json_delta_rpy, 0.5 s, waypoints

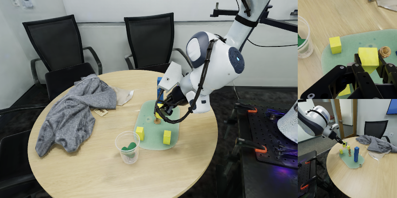R 517 62 167, 62 -16 -77, -14 -99 9, 29. Camera 405 574 651, 23 -73 -64, -96 -27 -3

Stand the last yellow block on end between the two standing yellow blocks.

{"arm": {"position": {"x": 18.5, "y": 35.8, "z": -37.6}, "rotation": {"roll": 1.8, "pitch": -4.6, "yaw": 10.8}, "grip": 0.00}}
